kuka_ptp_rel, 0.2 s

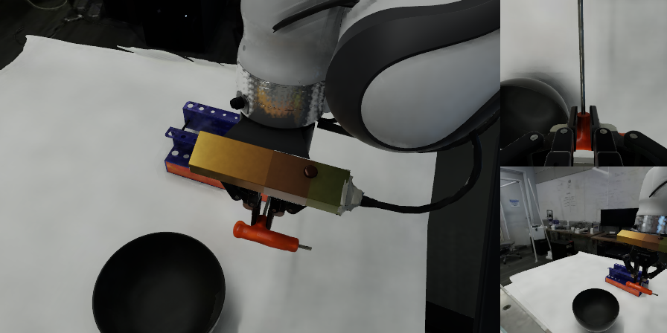R joints 35 -6 -19 -136 8 134 92, 475 162 154, 2 15 -99, -99 -14 -4, 14. Camera 372 440 622, 25 -57 -78, -92 -39 0

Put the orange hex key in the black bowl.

PTP_REL {A1 0.13, A2 2.35, A3 0.31, A4 2.99, A5 2.51, A6 -1.09, A7 -1.21}
GRIP(0.2)
